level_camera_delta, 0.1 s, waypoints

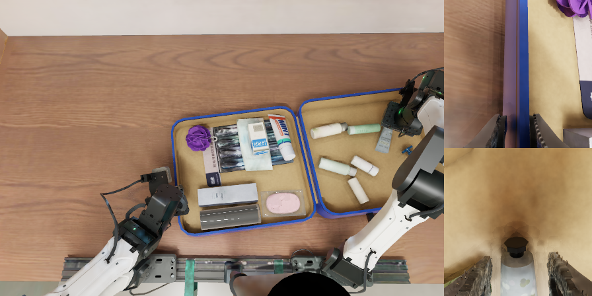R 494 873 391, 12 96 25, 92 -1 -39, 40. L -142 870 189, 16 75 64, 94 -31 12, 15. Camera 914, -2 94 34, 100 2 0

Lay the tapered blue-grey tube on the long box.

R496517493499501501499 L500501499500499499493
